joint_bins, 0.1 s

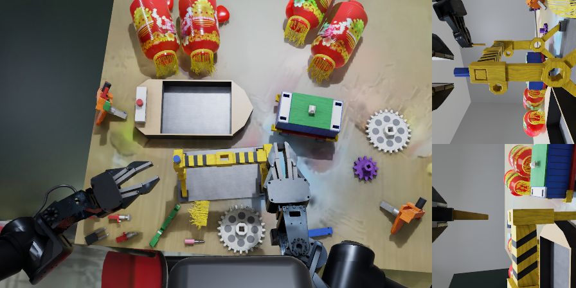R joints 11 -45 43 -146 143 -19 62, 350 -111 304, 96 6 -27, -5 100 3, 16. L joints -23 68 -86 -94 -133 54 16, 320 164 225, 44 -90 1, 90 44 1, 29. Camera 155 20 1162, 24 0 -97, 0 -100 0

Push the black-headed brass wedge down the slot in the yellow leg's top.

128 128 129 130 130 130 126 0 128 128 128 128 128 128 128 72
